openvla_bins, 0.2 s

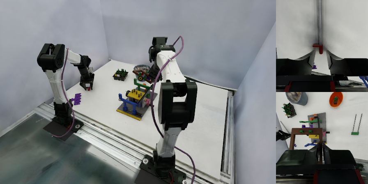R 90 -66 784, 7 23 97, 81 55 -19, 11. L -383 -32 1107, -1 59 81, 100 -4 4, 44. Camera 692, -1 -77 -63

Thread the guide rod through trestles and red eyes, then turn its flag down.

128 128 128 128 128 128 0 128 127 128 128 128 128 129
